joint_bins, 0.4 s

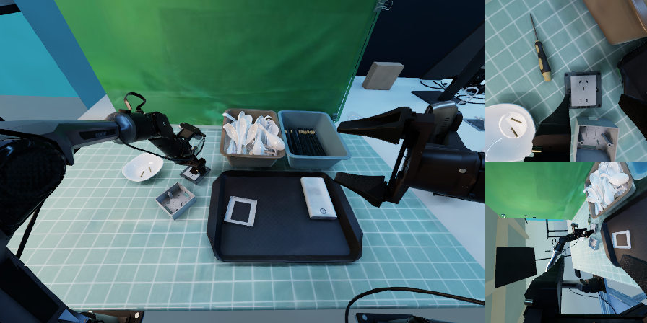R joints -6 49 -43 72 62 3, 221 -136 323, 54 78 -31, -13 -28 -95, 99. L joints -10 108 -73 -15 41 34, 414 195 71, 28 -21 -94, -54 -84 2, 84. Camera 16 32 521, 68 -1 -73, 1 -100 2

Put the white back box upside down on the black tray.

128 128 128 128 128 128 255 140 99 182 101 109 178 245
